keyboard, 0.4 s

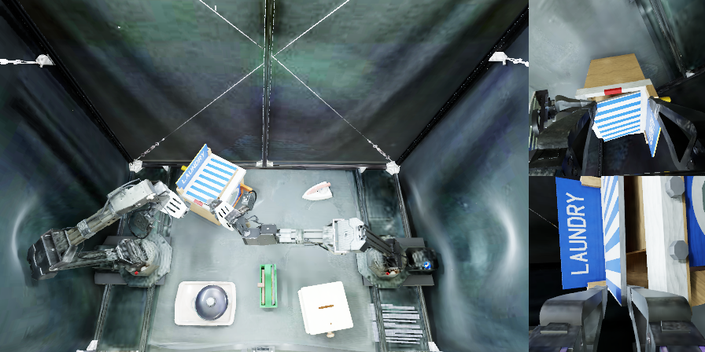R -185 1026 391, -64 36 68, 29 93 -22, 18. L -281 960 362, 9 98 16, -82 -1 57, 67. Camera 1231, 1 90 44, 100 -1 0

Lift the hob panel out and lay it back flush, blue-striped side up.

R> x1
